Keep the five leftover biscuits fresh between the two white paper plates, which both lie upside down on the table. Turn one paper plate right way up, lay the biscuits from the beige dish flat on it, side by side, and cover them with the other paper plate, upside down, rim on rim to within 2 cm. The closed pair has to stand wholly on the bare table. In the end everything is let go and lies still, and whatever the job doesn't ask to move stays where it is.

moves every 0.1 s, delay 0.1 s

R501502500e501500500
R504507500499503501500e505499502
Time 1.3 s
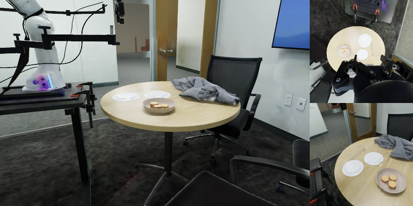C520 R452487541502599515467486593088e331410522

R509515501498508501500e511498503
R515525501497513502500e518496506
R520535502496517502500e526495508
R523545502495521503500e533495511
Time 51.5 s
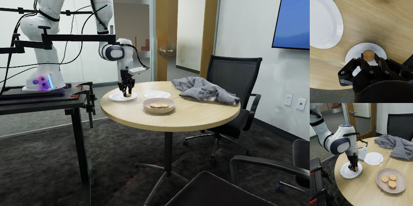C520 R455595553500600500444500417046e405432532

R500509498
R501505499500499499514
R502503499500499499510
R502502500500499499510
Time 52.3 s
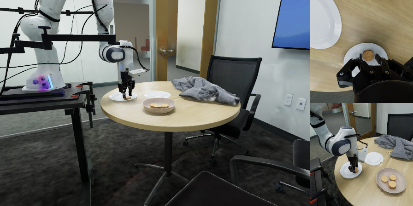C520 R454597553499600499445499417056e406434533

hold
hold
hold
hold
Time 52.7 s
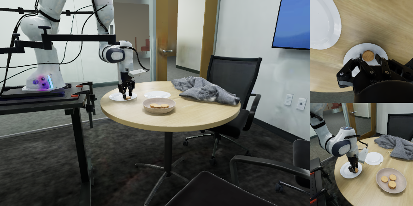C520 R454598552499600500445499417056e406434532

R498492500
R496486500
R507471488500502500508
R517456476500504500508
R525457465500505500507
R529464458500505501500
R527476459500504502500
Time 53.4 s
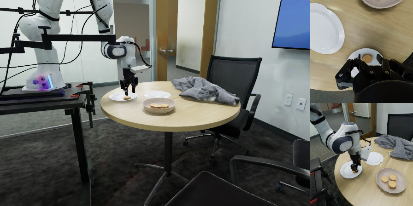C520 R461590547502600500441501419064e403431528

R526487464501504503500
R526494467501503503500
R528497469502503503500
R529500470502503503500
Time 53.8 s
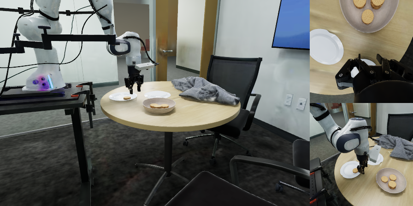C520 R470585534502600498437500422064e401430522

R531502469503503503500
R531503470503503503500
R532503469503503503500
R533502470503504503500
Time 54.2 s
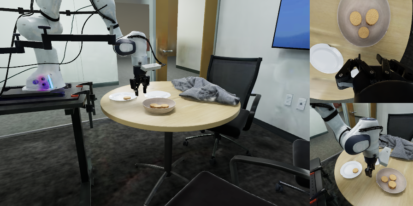C520 R480585524502600497434499424064e404433517

R533502470504504503500
R533502470504503503500
R533502471504503503500
R531502473504503502500
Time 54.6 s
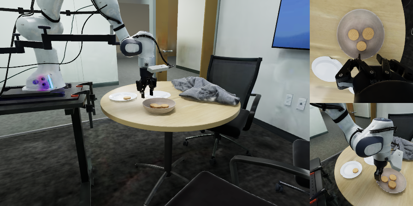C520 R490585513502600497431499428064e407438513

R524502482504502502500
R519506487504502502500
R515509491504502503500
R513511492505501503500
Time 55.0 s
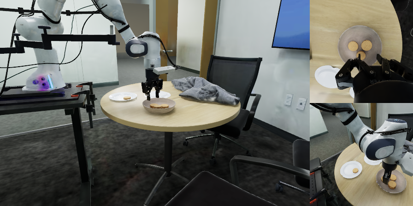C520 R497586505502600496429499430064e410442510

R511510493505501503500
R510509493504501502500
R508507495504501502500
R506505496504501502500
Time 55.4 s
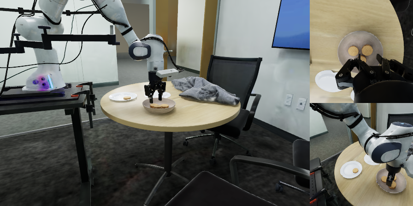C520 R501589502502600497428499431064e412447508

R505505496504500502500
R504504496504500502500
R504504496504500502500
R502502498504500502500
